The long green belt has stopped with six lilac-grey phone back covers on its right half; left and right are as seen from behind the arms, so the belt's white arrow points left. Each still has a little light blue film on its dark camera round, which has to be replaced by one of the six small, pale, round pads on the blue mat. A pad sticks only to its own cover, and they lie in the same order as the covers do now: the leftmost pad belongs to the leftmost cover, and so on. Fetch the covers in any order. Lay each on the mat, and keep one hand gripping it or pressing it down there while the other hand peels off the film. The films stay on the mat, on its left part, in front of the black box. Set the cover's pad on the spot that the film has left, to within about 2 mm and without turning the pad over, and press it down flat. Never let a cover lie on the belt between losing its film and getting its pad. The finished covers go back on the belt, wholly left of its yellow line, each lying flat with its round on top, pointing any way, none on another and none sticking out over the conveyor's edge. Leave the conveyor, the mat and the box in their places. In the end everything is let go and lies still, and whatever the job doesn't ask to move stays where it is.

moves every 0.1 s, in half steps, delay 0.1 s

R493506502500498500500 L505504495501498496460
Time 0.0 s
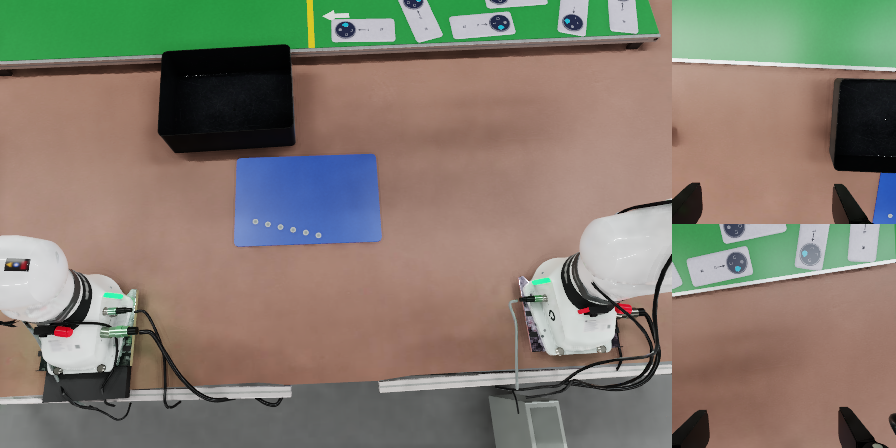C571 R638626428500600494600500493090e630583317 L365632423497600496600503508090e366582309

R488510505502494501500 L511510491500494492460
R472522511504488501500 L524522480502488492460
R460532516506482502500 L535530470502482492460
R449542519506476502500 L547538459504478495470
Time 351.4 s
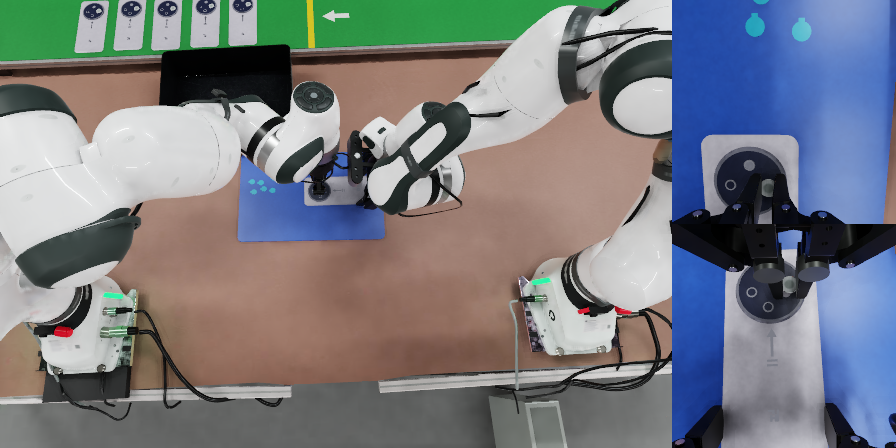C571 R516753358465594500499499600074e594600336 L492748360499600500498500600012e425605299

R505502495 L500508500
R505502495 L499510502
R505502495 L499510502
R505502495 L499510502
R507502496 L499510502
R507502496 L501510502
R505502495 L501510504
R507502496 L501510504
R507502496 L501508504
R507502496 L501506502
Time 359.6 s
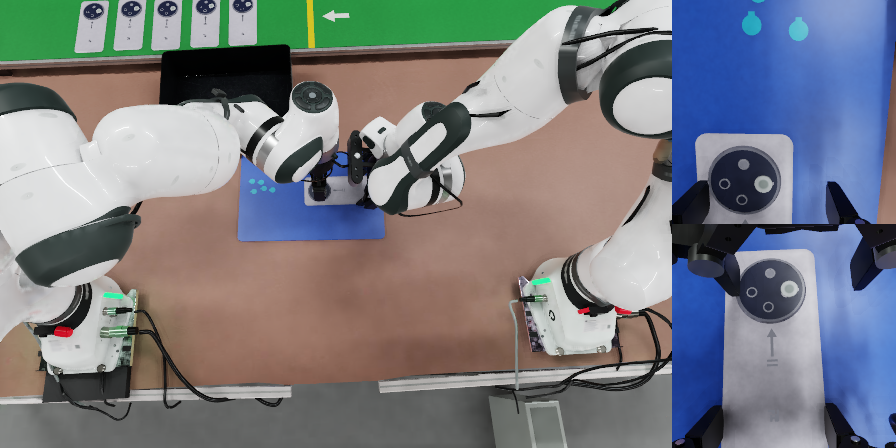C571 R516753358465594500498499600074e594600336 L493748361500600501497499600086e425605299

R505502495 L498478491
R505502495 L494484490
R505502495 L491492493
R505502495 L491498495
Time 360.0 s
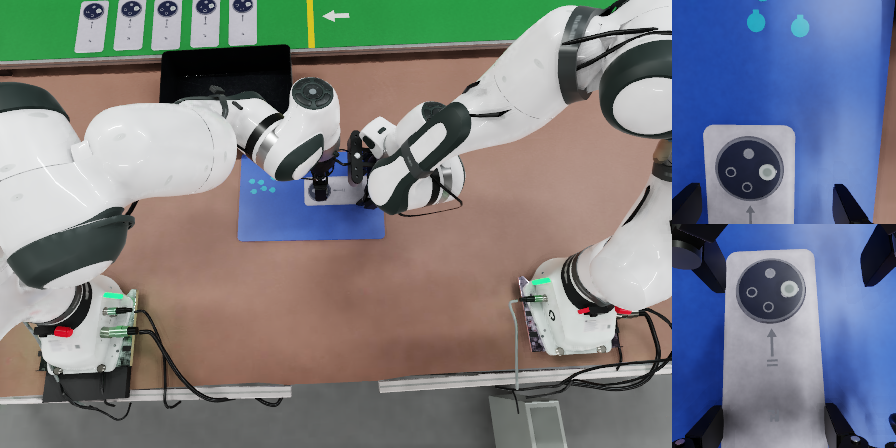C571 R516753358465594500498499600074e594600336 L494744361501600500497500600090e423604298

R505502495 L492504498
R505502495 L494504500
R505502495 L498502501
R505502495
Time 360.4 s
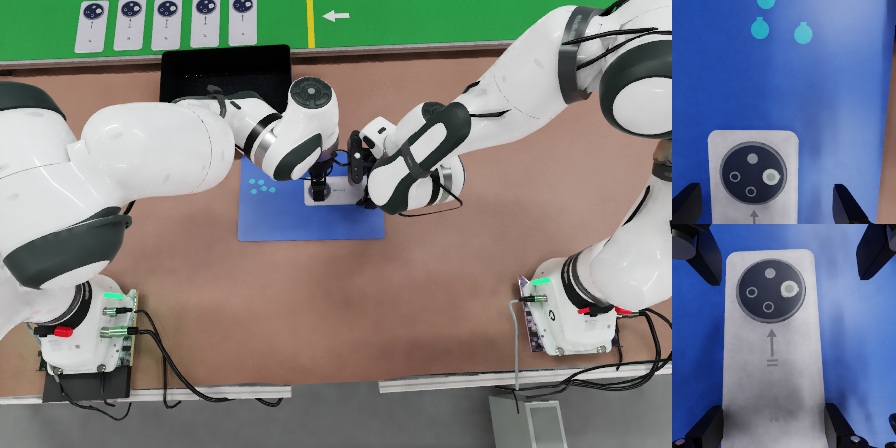C571 R516753358465594500498499600074e594600336 L492745360500600500497500600090e423603298

R505502495
R505502495
R505502495499500498517
R506502493499500498517
R506500493499500498517
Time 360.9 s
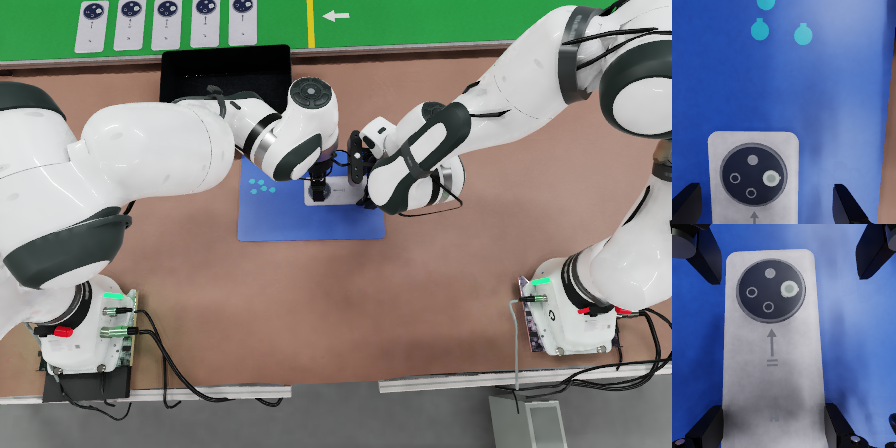C571 R517753357466594500498499600083e593600336 L492745360500600500498500600090e423603298

R501496498498500499507
R490474506
R495460505
R504432507
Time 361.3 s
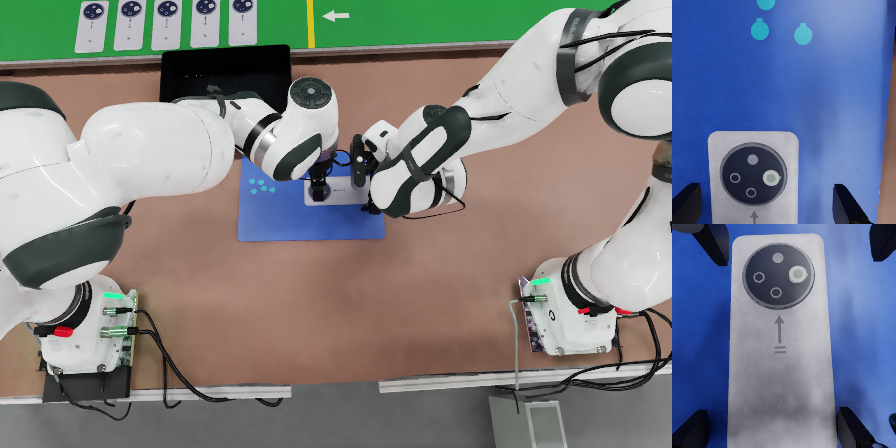C571 R519754356467594499497500600090e594600335 L492745360500600500498500600090e423603298

R513404512500504500500
R517402513
R537396517502510499500
R551398517504514495500
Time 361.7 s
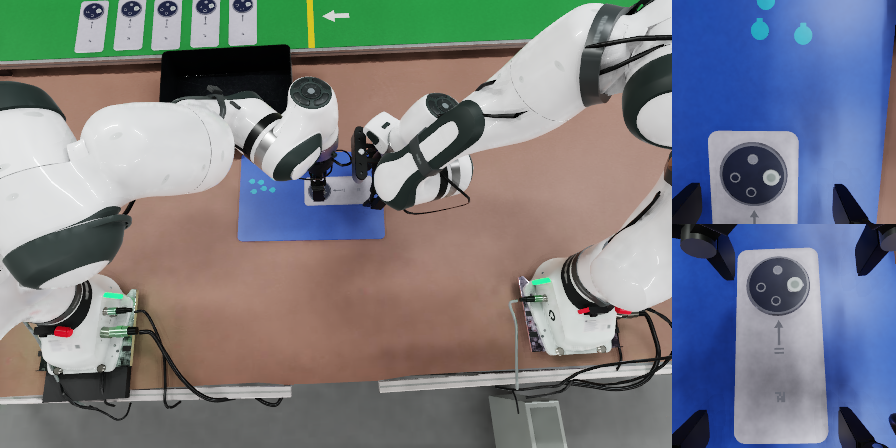C571 R520747357467594498498501600090e597594330 L492745360501600500498500600090e423603298

R543422510503512497500
R552432515502516494500
R556440516502518492500
R565444520501522490500
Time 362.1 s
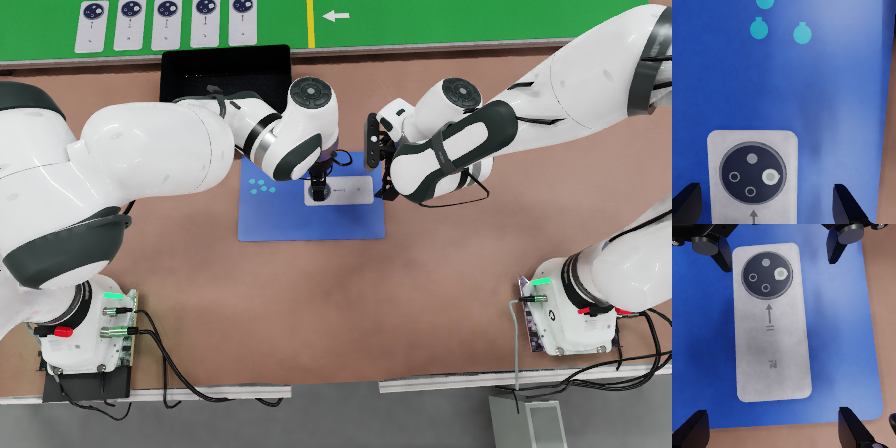C571 R527738359470596500503501600090e604587319 L492745360501600500498500600090e423603298

R568444523501524490500
R571440522501524490500 L506502500501500502500
R571438522500524492500 L513504497501500504500
R572438524502524492500 L531506494500498508500
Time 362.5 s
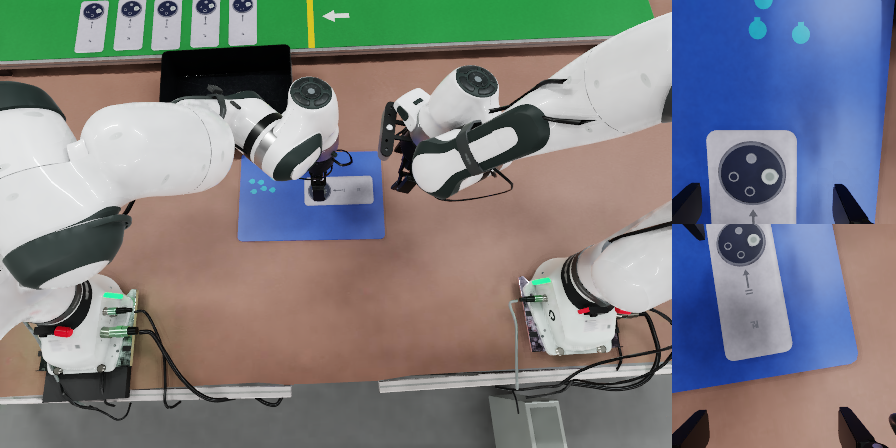C571 R538734362477597502514502599090e610584312 L493744360501600500498500600090e423604298

R573438527502524492500 L546510490499498512500
R575438529503524490500 L562516488500496516500
R575440529501526490500 L572524489501496519500
R574440531501526490500 L573534492501496519500
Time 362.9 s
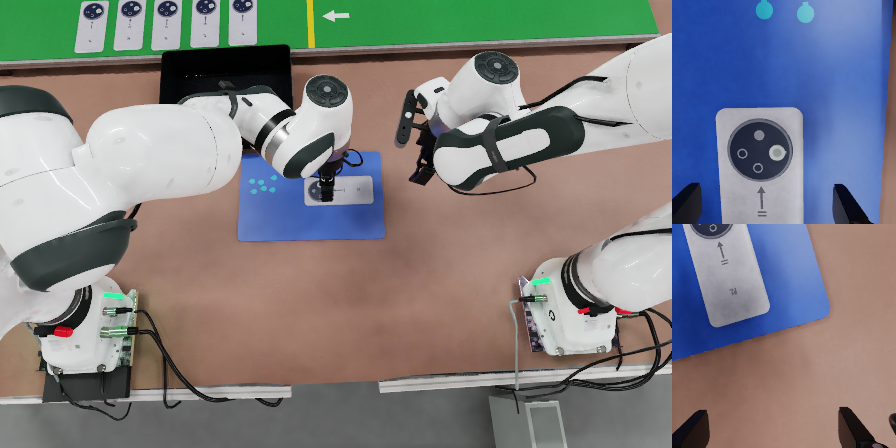C571 R550728365484599502526502597090e617581304 L499742358497600499500501600090e426607298

R574440531501524490500 L571538493503496519500
R574440533501524490500 L559546496501496517500
R574440533500524492500 L549550497502496515500
R574440533502524492500 L534552499501496513500
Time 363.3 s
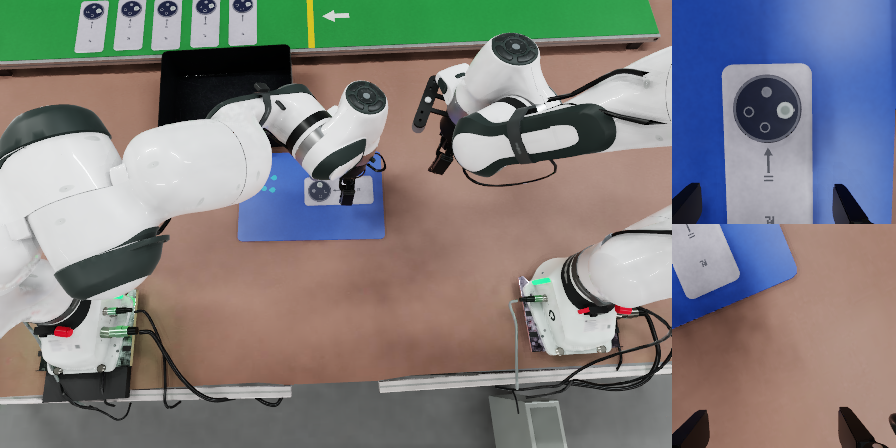C571 R560723367490599501536502593090e622580297 L507744357491600500500500600090e432613297

R574440533502524492500 L521550500499494510500
R574442531501524490500 L511544499500494508500
R574442531501524490500 L506536500498494506500
R566444531500522492500 L505528497497494503500
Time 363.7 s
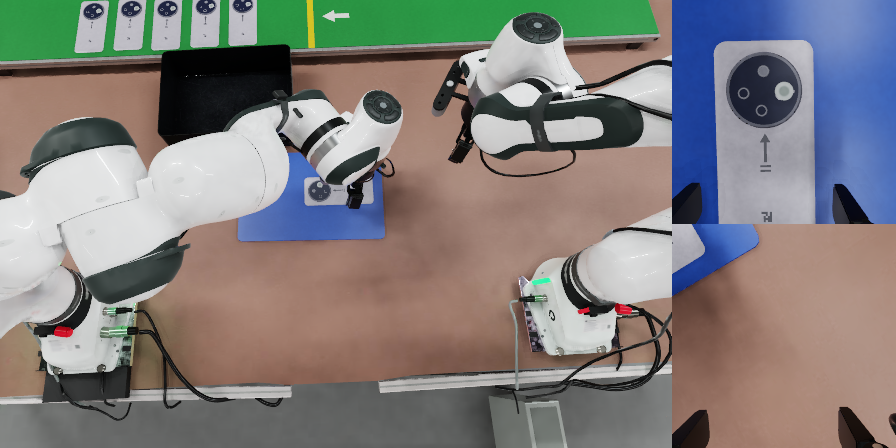C571 R572718370496600500546502589090e625580291 L510749358488599501500499600090e435619297

R558446531502520494500 L504522495497494503500
R540452528501516496500 L504520495497494503500
R526456526503512497500 L504520493497494503500
R511464522504508499500 L504520493497494503493
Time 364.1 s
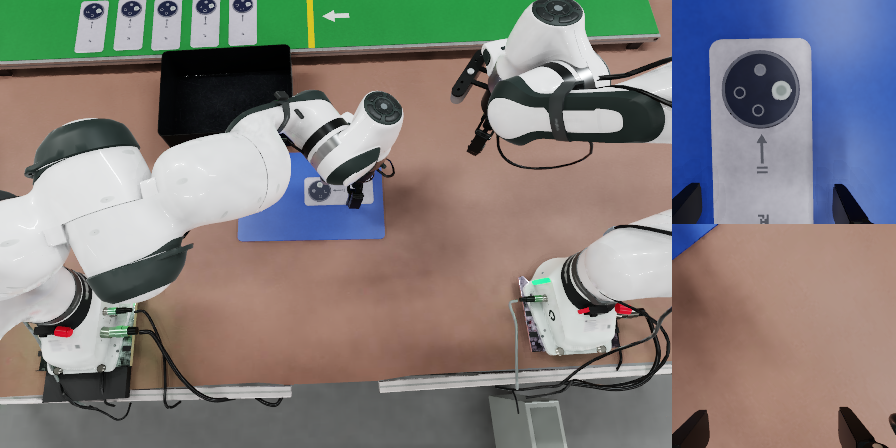C571 R582714372500600498554502584090e627580287 L510750358487599501499499600090e436620297

R500468521504506499500 L504518495497496503493
R496472520504504501500 L502514499499498502491
R495472519 L502508501
R495472519e493502481 L500502500500500500494
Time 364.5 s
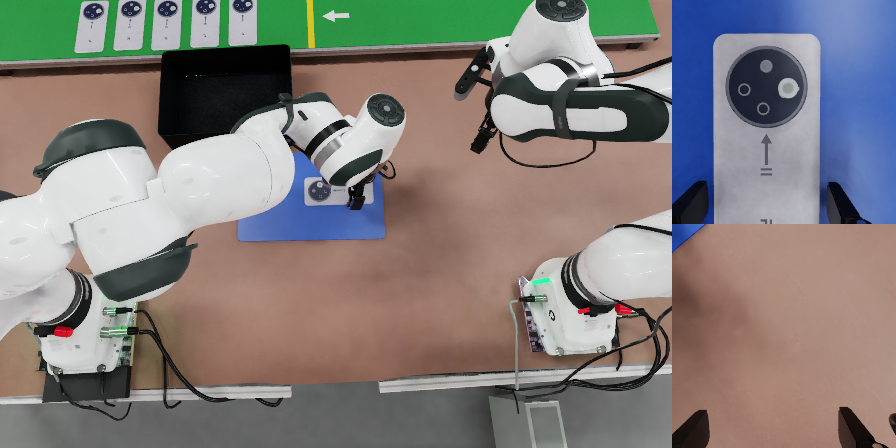C571 R583714373501600498555502583090e627581286 L511753357486599500498500600081e437622298

R495472519 L501496498
R493474517 L501494498498500499493
R492482508 L498496499
R492492500 L496498499500500500484e501500490
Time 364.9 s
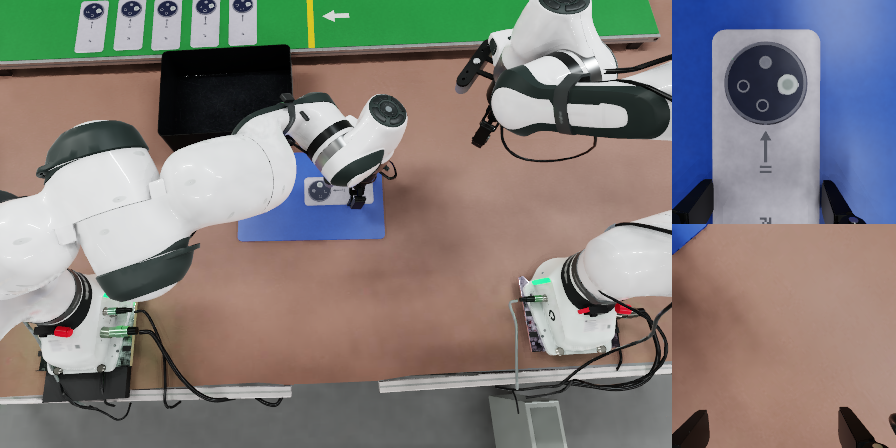C571 R583711375501600499556500583090e627581285 L511752357486599500498500600076e437622298

R493500496 L496498499500500500486e501500488
R495504495 L496498499500500500487
R497504495 L497500497500500500487
R499504496 L499494496
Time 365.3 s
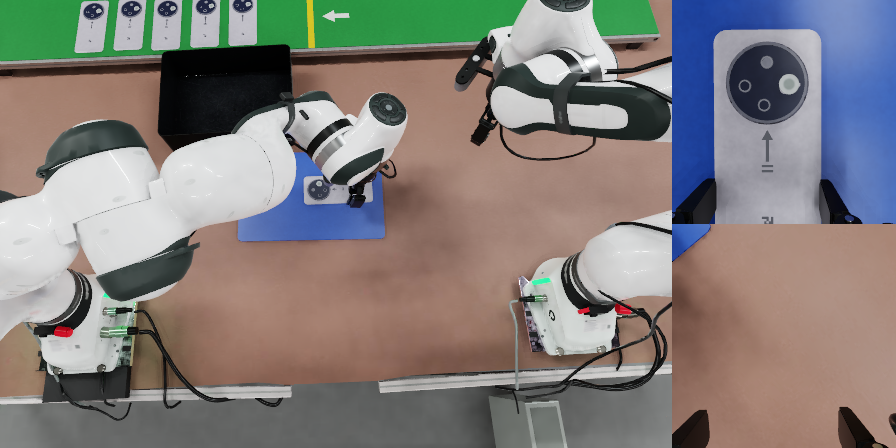C571 R582710375501600500557500582090e627581284 L511752358485599500497500600074e437622298

R501504498 L500488494
R501504498 L500470494
R502504499 L499456496
L499428496
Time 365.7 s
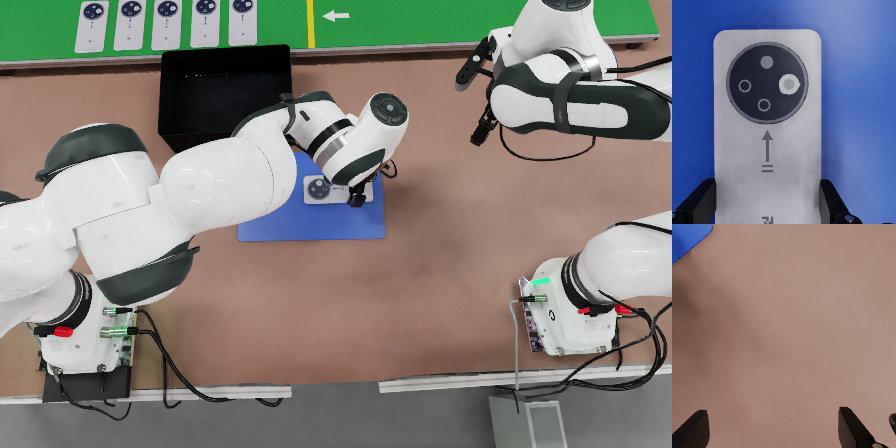C571 R582710375500600499557500582090e627581284 L511750358485599501497498600073e437621296

L500410494
L498416491
L496420493
L491432493
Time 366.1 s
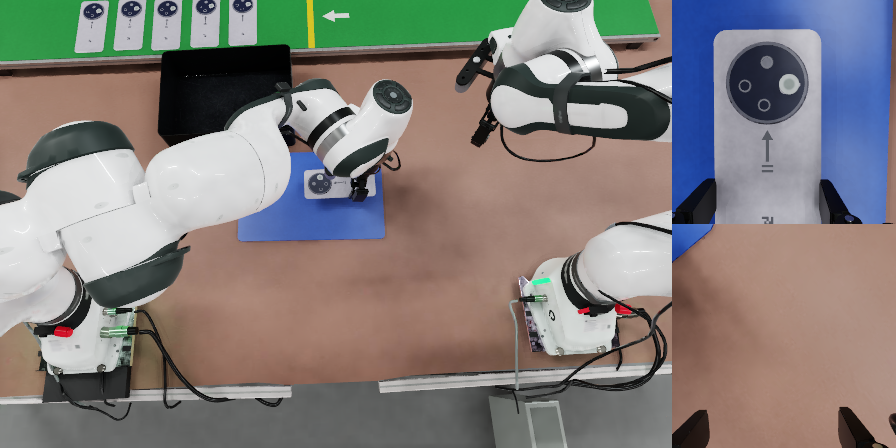C571 R582710375500600499556501583090e627581284 L512741358486599500497499600073e435618295

L489440495
L487448496
L486454498
L485460500
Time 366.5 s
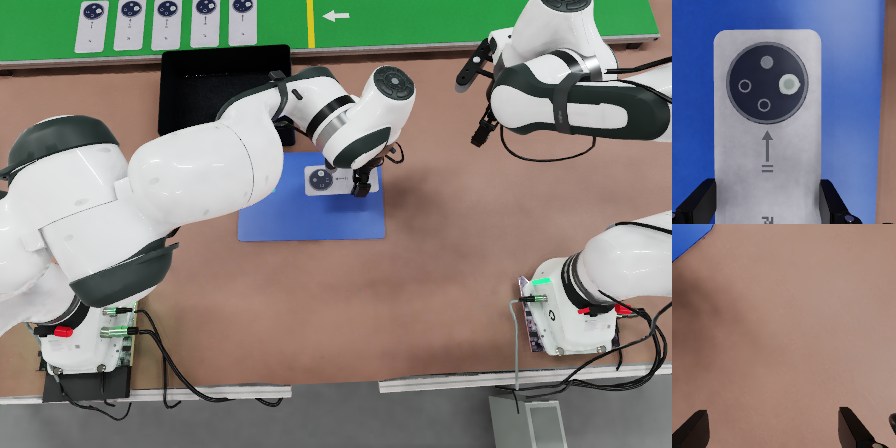C571 R582710375500600499556501583090e627581284 L513734357487599499496501600073e433615295

L485462502
L485464502
L485464502
L485464500
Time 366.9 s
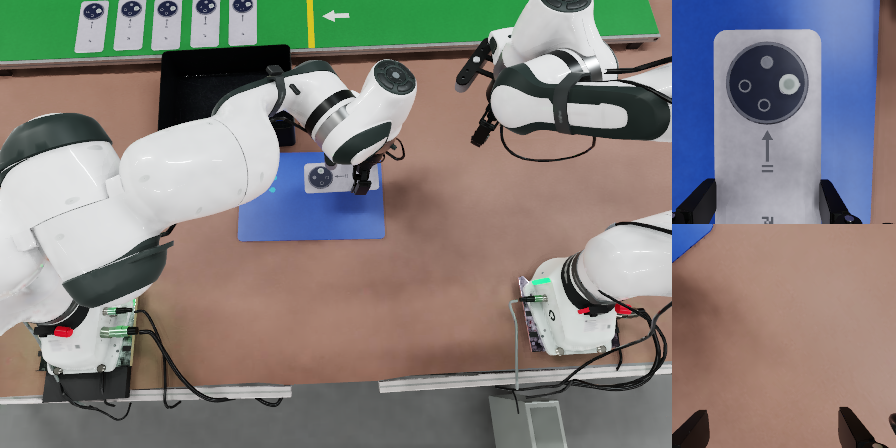C571 R582710375500600499556500583090e627581284 L512731357487599498496501600073e432613295

L487468501
L487474501
L487478501
L487482503
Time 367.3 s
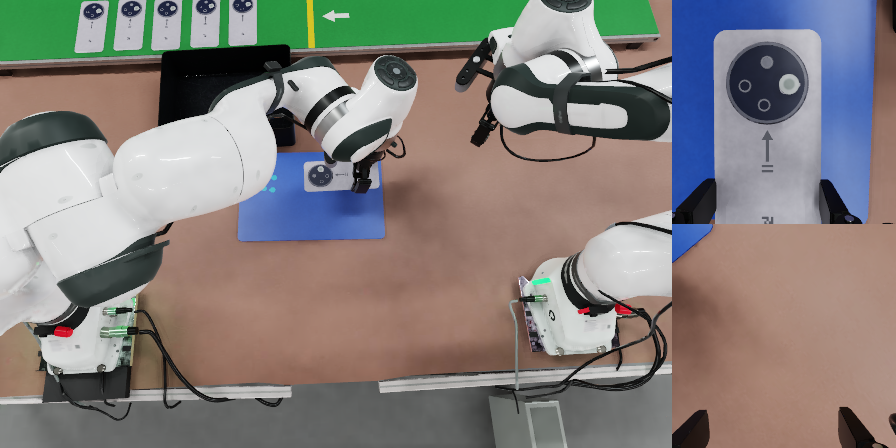C571 R582710375500600500556500583090e627581284 L512729357487599498497501600073e431612295

L487482503
L487484501
L490488497
L493494496e496494491
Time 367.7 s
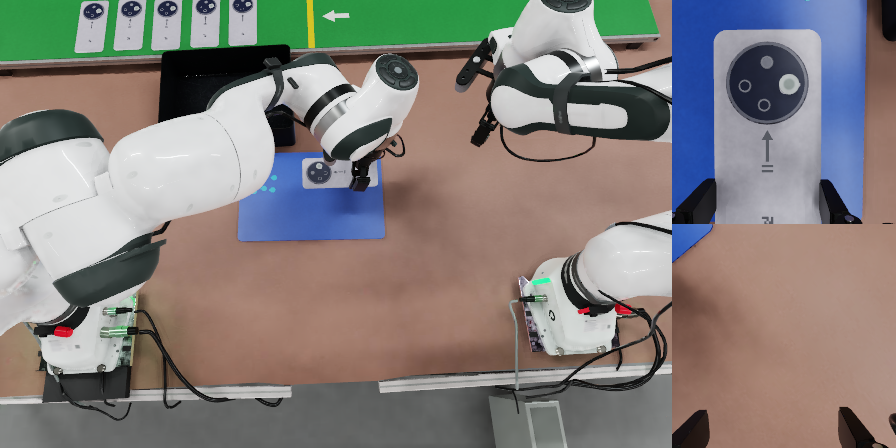C571 R582710375500600500556500583090e627581284 L511727358486599500498500600073e430611295

L495500495e500498492
L499504498
L502506499
L504504501
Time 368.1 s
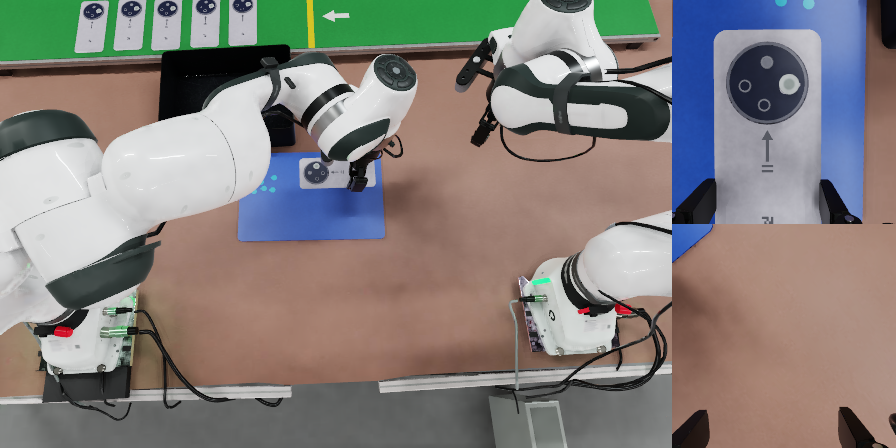C571 R582710375500600500556500583090e627581284 L510726357485599500498499600073e430610294

L506504502
L508502502
L508504500
L508504500
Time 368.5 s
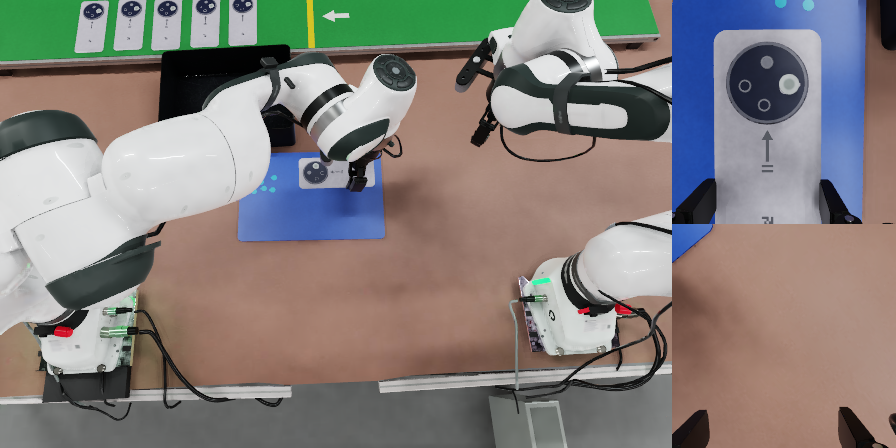C571 R582710375500600500556500583090e627581284 L510726357485599500498499600073e430610294

L508504500
L506504500
L506504502
L505504504
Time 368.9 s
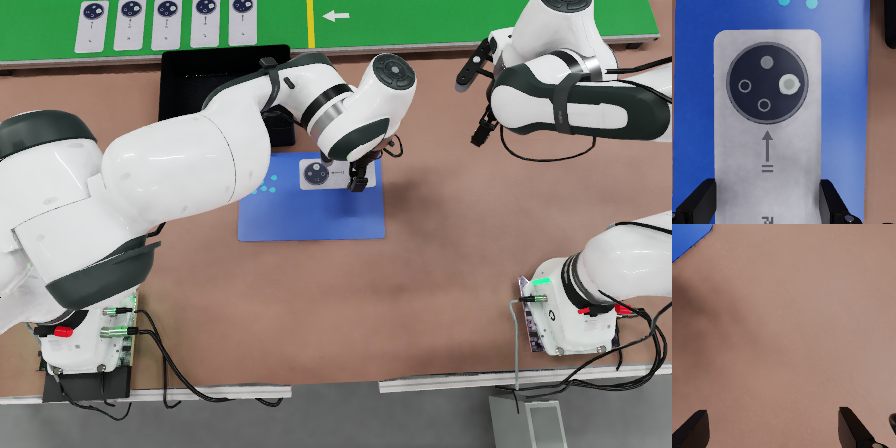C571 R582710375500600500556500583090e627581284 L510726357486599500497500600073e430610294

L503504503
L503504505
L505504505
L505502504
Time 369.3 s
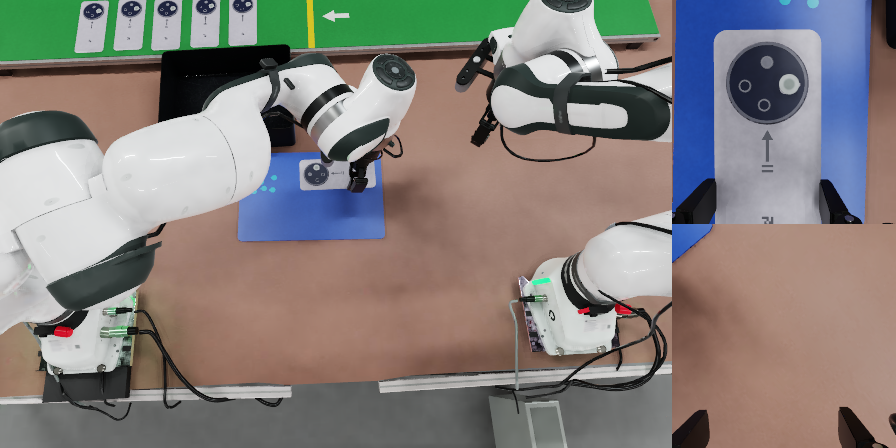C571 R582710375500600500556500583090e627581284 L510726357485599500497500600073e430610294

L505500504
L503500503
hold
hold
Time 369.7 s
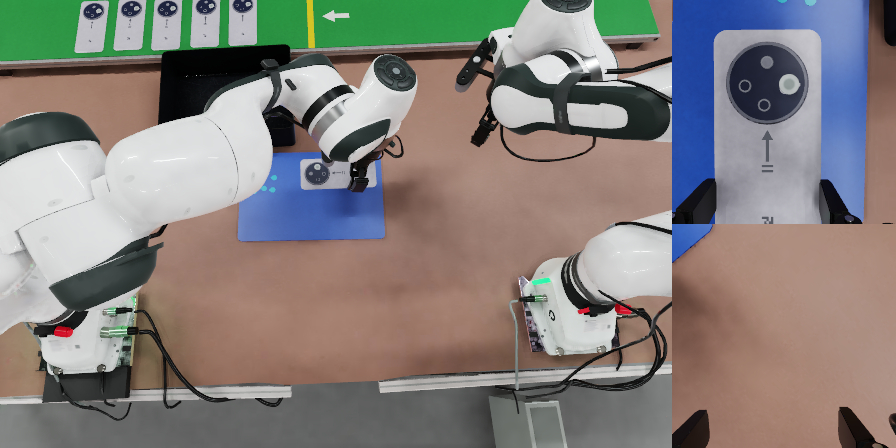C571 R582710375500600500556500583090e627581284 L511727357486599500498500600073e430611294

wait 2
L499486502
L499472502
L493462519498508499490
L480456534498516499490
L468462547498522501490
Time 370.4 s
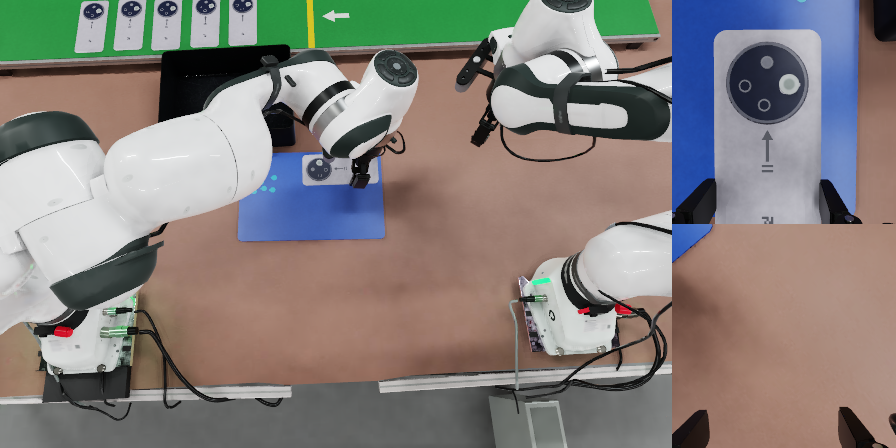C571 R582710375500600500556500583090e627581284 L512724360487599502501498600073e430610294

L459472557497524503490
L455478562497526503490
L455482564497528503490
L456484567499530504490
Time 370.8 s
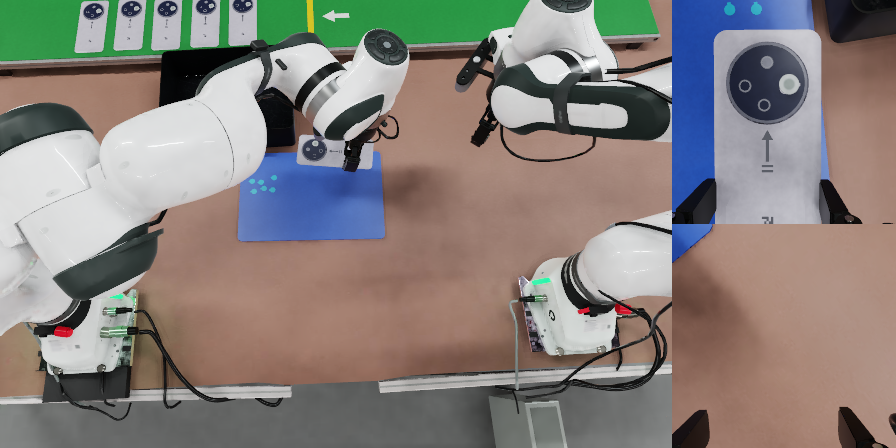C571 R582710375500600500556500583090e627581284 L508722368488599502512499599073e429610297

L458484567499530504490
L460484568501530502490
L462486568501530502490
L464488569501532502490
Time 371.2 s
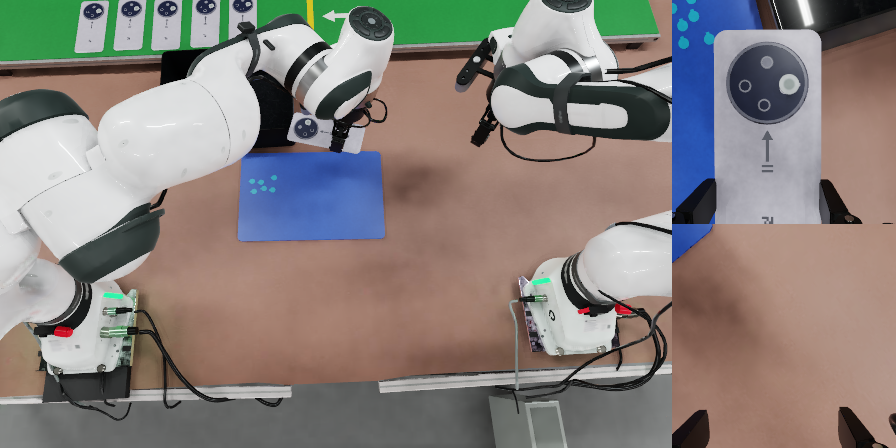C571 R582710375500600500556500583090e627581284 L503722379488599503526500597073e429610301

L464488569501532502490
L463488571501532502490
L463490571503530505490
L465490571503530505490
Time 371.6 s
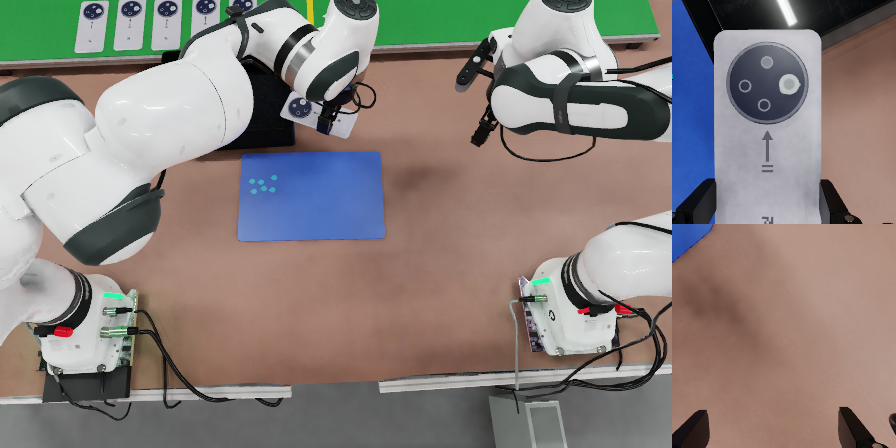C571 R582710375500600500556500583090e627581284 L499721390489599505540500591073e428610306

L467490572503530505490
L469492572503532503490
L468496576503532503490
L468498578503532505490
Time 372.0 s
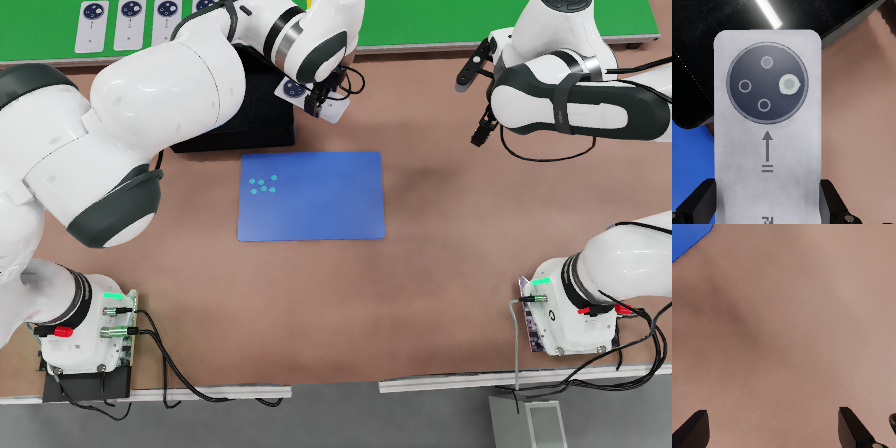C571 R582710375500600500556500583090e627581284 L494720401491599506555500583073e426611311

L466498578503530505490
L468498578503530505490
L469498579505530505490
L469498579505532505490
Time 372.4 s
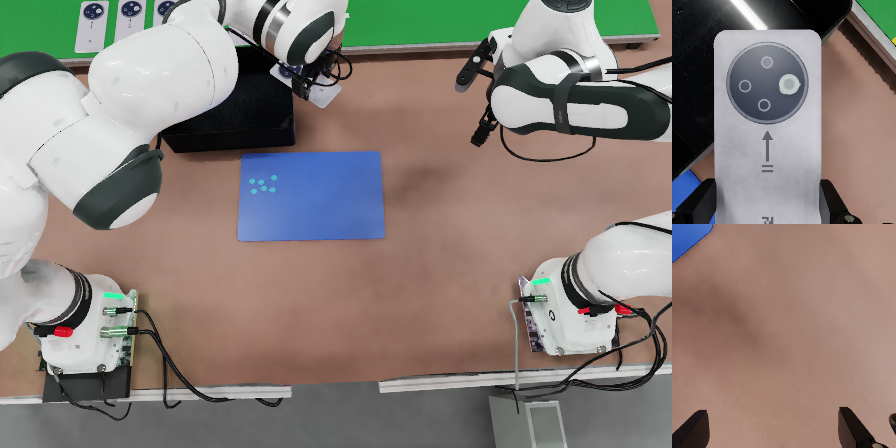C571 R582710375500600500556500583090e627581284 L490720410492599507565500576073e425612316

L471498579505532505490e481512551
L471498579503532505490
L471496579503530503490
L469496581503530503490
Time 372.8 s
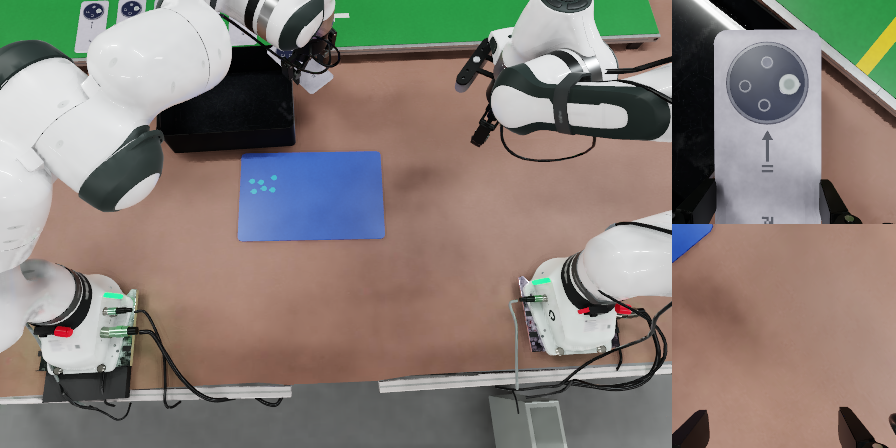C571 R582710375500600500556500583090e627581284 L486721421493599509576500565073e424614322

L469494581505530504490
L469496579505530505490
L471496579505530505490
L473496582503530505490
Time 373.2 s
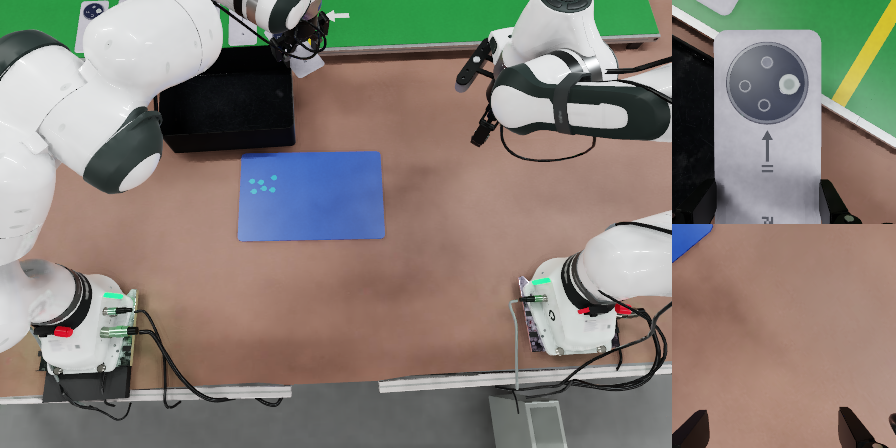C571 R582710375500600500556500583090e627581284 L481721432495599510585499553073e422617328

L471496581503530505490
L469496581503530505490
L468494578501530504490
L468494578501530504490
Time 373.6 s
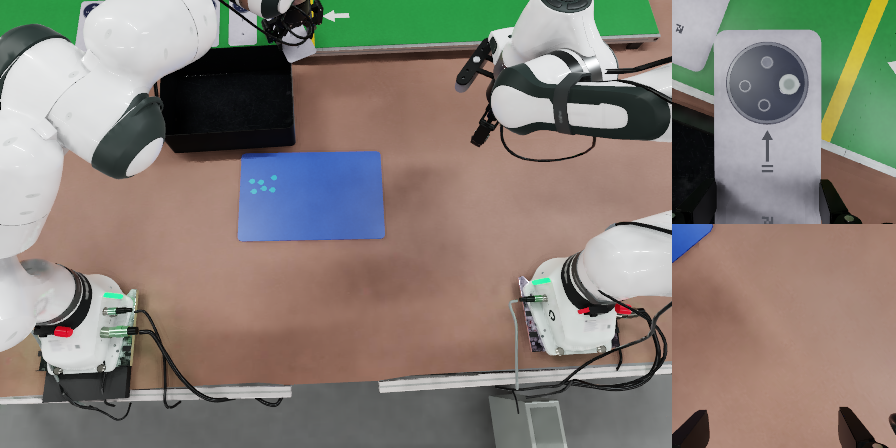C571 R582710375500600500556500583090e627581284 L477721443497599513592498539073e420621335

L468492576501530504490
L468492576501530504490
L470494577500530506490
L470500577498528506490
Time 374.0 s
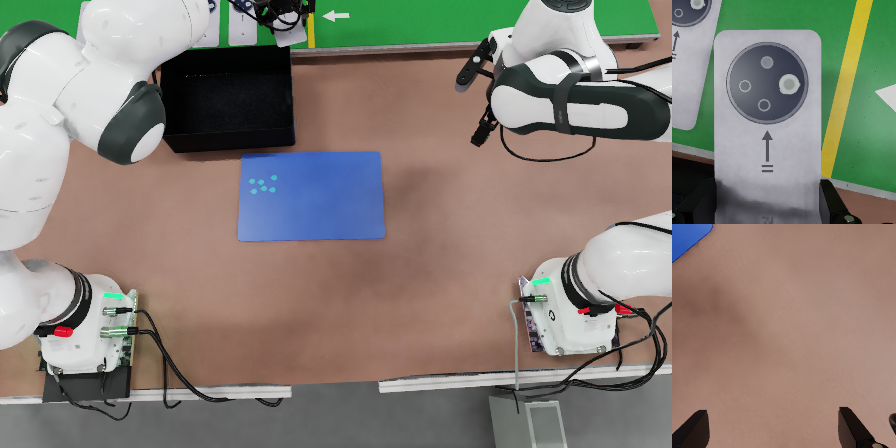C571 R582710375500600500556500583090e627581284 L473721454499599514597498524073e417626341

L470506577501528504490
L473522573501524504490
L473536565501522504490
L480550550499516504490
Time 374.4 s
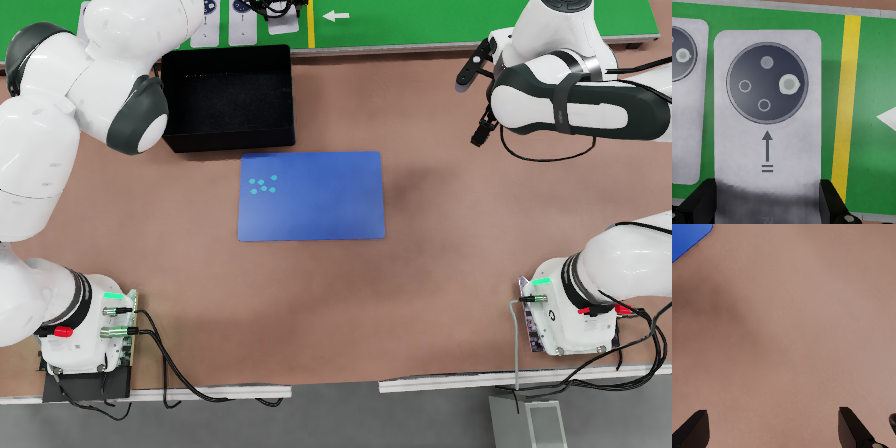C571 R582710375500600500556500583090e627581284 L469725464500599514600499509073e414636349

L485554537501510502490
L490540526
L495530517
L498518516
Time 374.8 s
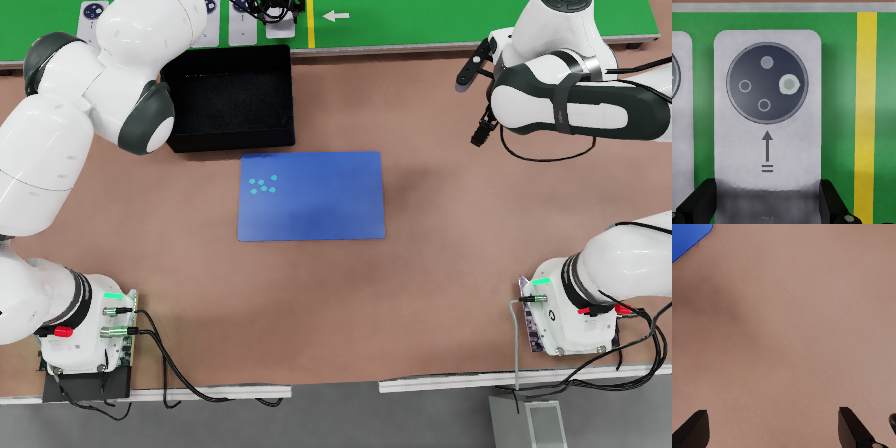C571 R582710375500600500556500583090e627581284 L467733467499599513600500504073e413644353

L498514514
L496508515
L494508515
L494506515
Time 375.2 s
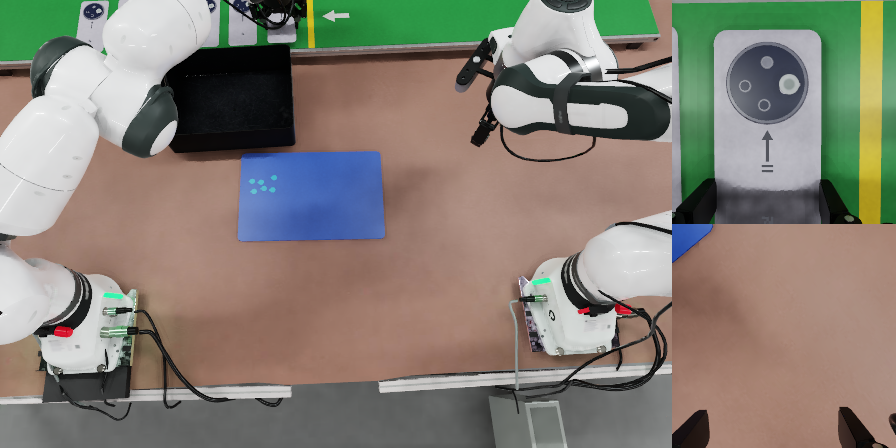C571 R582710375500600500556500583090e627581284 L468737467499599513600501504073e413646353

L494506515
L494506515
L496504513
L496504513
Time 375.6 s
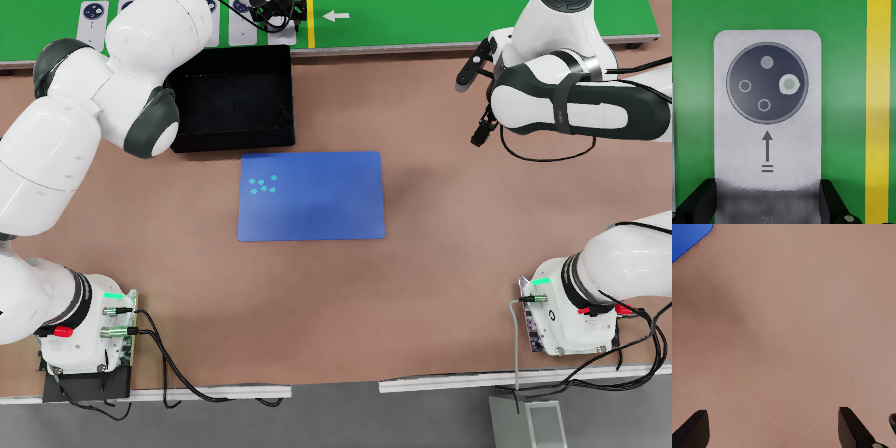C571 R582710375500600500556500583090e627581284 L467740467499599513600501503073e413648353

L496502513
L496502513
L496502513
L496502513
L494500513
L493500510
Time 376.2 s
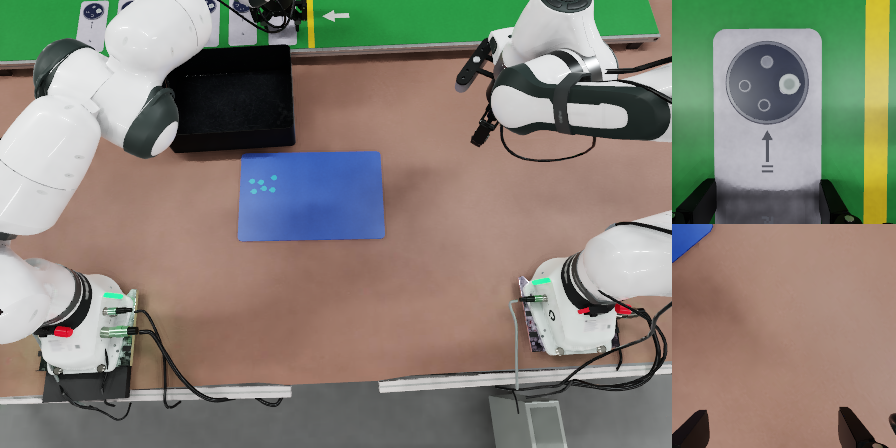C571 R582710375500600500556500583090e627581284 L468740468500599513600499504073e413648354

L492500508
L492500508
L495500505
L495500503
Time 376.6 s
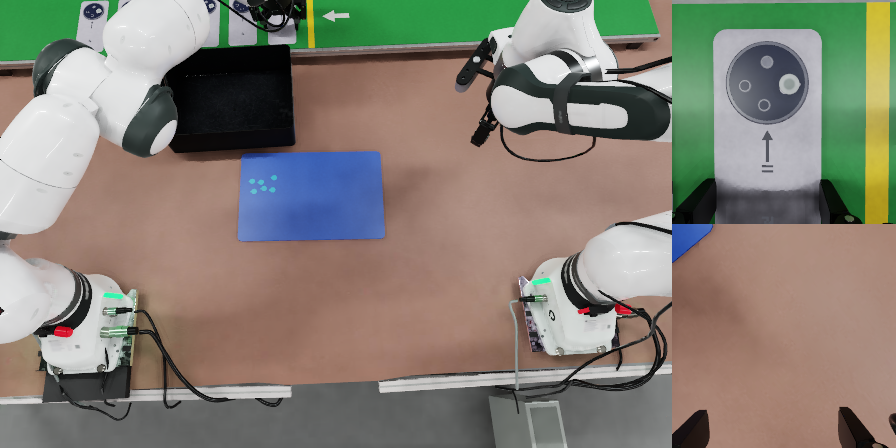C571 R582710375500600500556500583090e627581284 L467740469500599514600499503073e412649354

hold
hold
hold
L499500498498498501517
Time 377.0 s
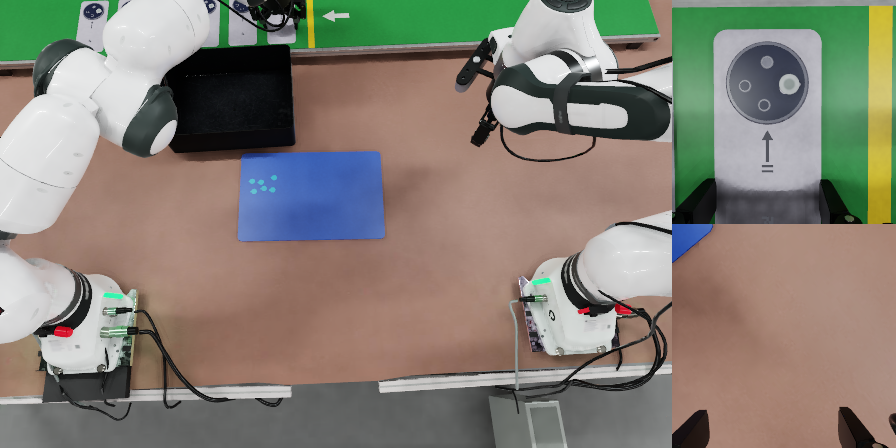C571 R582710375500600500556500583090e627581284 L467740469500599514600500504073e412649355

L499500498498500501517
L499498498498500501517
L499496496498500499507
L502478494
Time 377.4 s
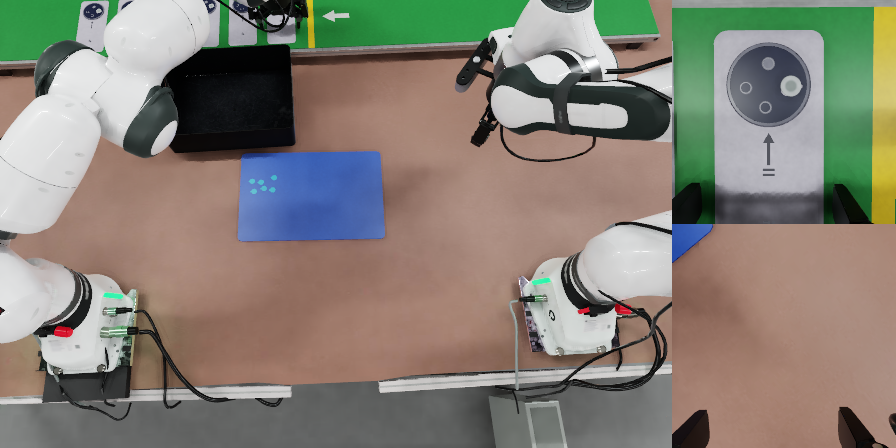C571 R582710375500600499556500583090e627581284 L467741470499599514600500504090e412650355

L502464494
L497434489
L491408481
L476394466
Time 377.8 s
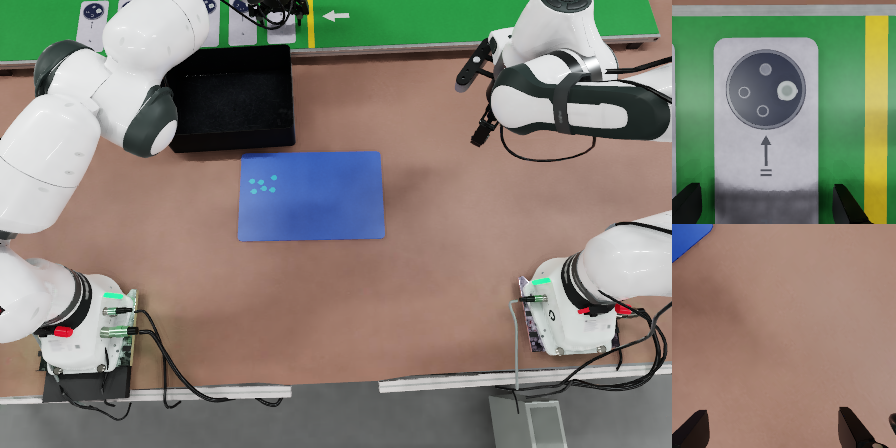C571 R582710375500600499556500583090e627581284 L467738471500599515600499504090e412649355

L462392450
L449408431495500503500
L440422417495502505500
L436438411495504503500
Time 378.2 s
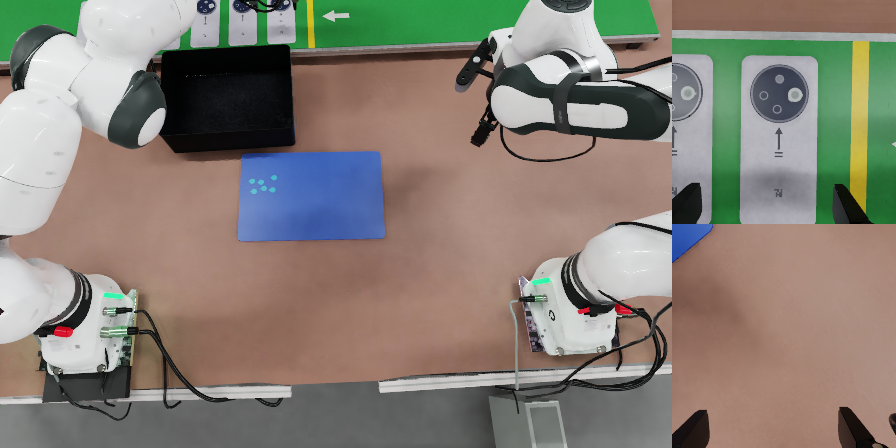C571 R582710375500600499556500583090e627581284 L464723468500599516600499506090e411635351

L434448409495504503500
L432454408
L432458410
L446468427
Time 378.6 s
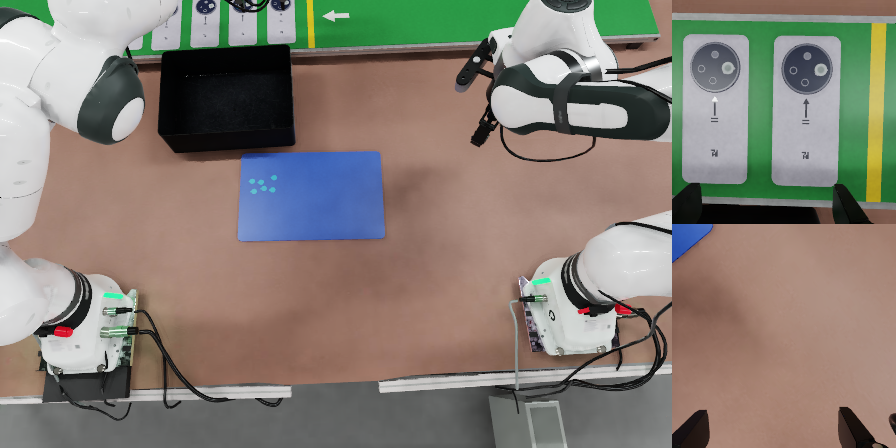C571 R582710375500600499556500583090e627581284 L457716460498599514600501506090e409621344

L449470430
L452472434
L455474439
L461478447
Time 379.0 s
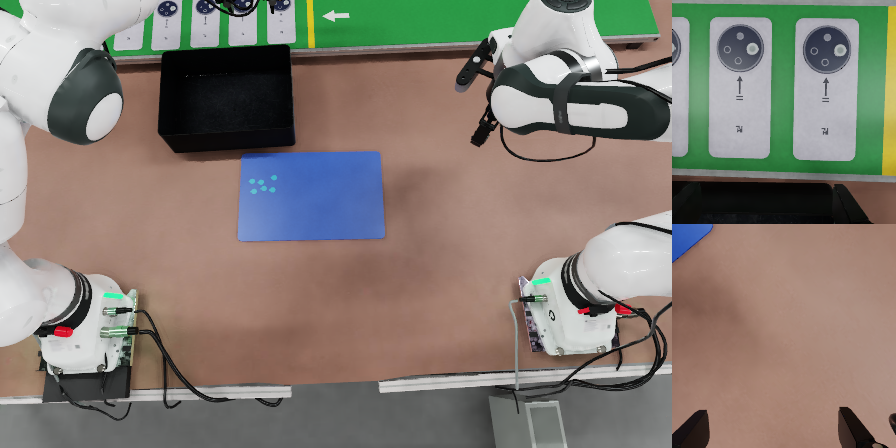C571 R582710375500600499556500583090e627581284 L452712455498599514600501506090e407612339

L466478451
L469480454
L471482456
L470484458
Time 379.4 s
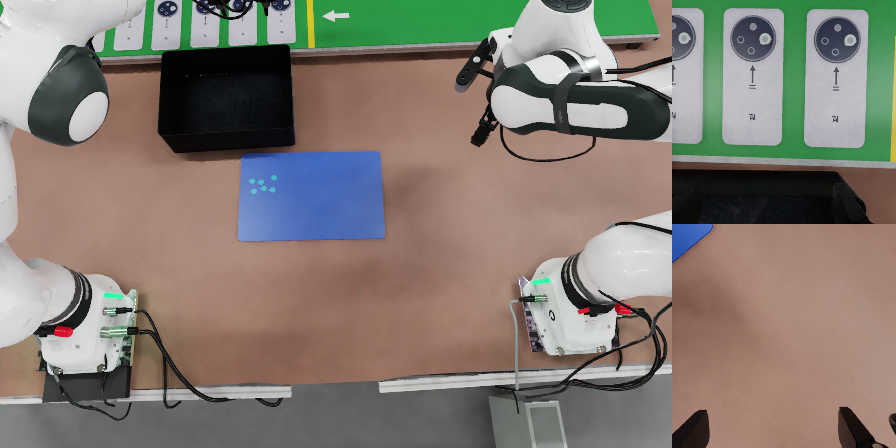C571 R582710375500600499556500583090e627581284 L450711452498599513600501506090e405608337

L472484461
L472484461
L474484461
L477486464501506498500
